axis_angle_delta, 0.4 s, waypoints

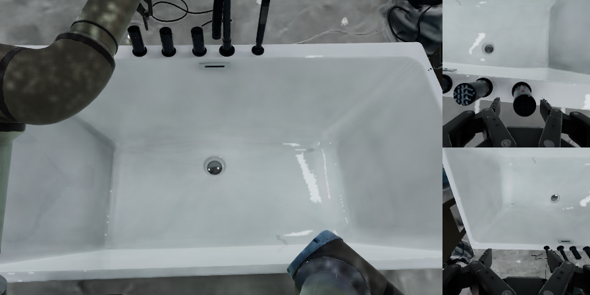R 376 -376 977, 48 -2 -88, 0 100 -2, 88. L 831 244 657, -13 -2 -99, -7 100 -1, 66. Camera 73 7 1309, 45 -3 -89, -3 -100 1

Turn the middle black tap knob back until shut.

left position: -0.8 -7.7 0.4; rotation: 0.33 -0.94 0.00 4.2; gripper: 6.6
